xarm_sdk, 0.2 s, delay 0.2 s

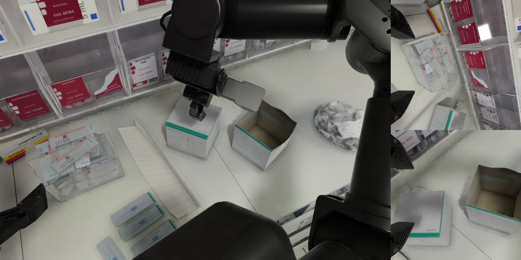R 465 -267 250, 38 -38 -84, -45 72 -53, 80. L 380 175 336, 68 -41 -61, -51 -86 0, 80. Camera 41 37 796, 51 -33 -79, -52 -85 1
right.set_servo_cartesian([465.2, -267.5, 250.2, -148.1, 5.7, -144.6])
right.set_gripper_position(657)
left.set_servo_cartesian([380.4, 175.3, 336.5, 179.7, -52.7, -30.2])
left.set_gripper_position(659)

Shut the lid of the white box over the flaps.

finish()
